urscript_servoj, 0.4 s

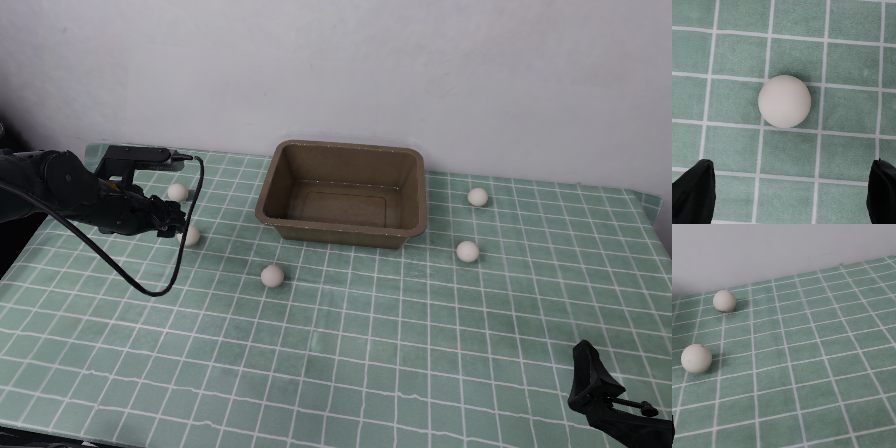R joints -7 2 2 1 16 7, 185 -320 166, 95 -11 -31, -15 -98 -12, 100. L joints 6 85 -46 -8 28 8, 339 319 121, 46 2 -89, 5 -100 1, 65. Camera 34 -11 558, 61 8 -78, 14 -99 0
servoj([-0.1190, 0.0404, 0.0403, 0.0127, 0.2751, 0.1176]) # right
rq_move(0) # right
servoj([0.0962, 1.4922, -0.7996, -0.1384, 0.4822, 0.1348]) # left
rq_move(90) # left

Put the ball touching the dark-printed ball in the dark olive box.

servoj([0.0936, 1.7418, -0.9483, -0.1042, 0.5085, 0.0940]) # left
rq_move(92) # left
